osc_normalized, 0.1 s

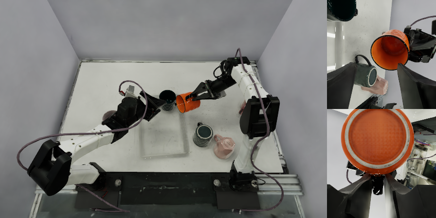R 330 -124 224, -13 75 -65, -90 -36 -24, 15. L 298 32 201, 74 -58 -33, 9 -40 91, 61. Camera -175 8 962, 51 1 -86, 0 -100 -1

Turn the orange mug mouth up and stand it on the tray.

[-0.001, 0.005, 0.004, 0.015, 0.007, 0.002, 1.00, -0.004, 0.004, 0.003, -0.003, -0.002, 0.004, -0.46]
